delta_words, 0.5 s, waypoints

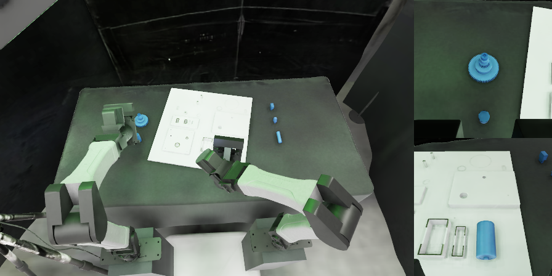R 53 815 387, 12 57 81, 99 1 -15, 44. L -298 802 482, -5 70 71, 100 0 7, 10. Camera 889, -2 86 51, 100 2 0

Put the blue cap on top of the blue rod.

R right 2 down 4 away 6 tipaway 1 tipright 1 open 1 L away 8 cw 1 close 7
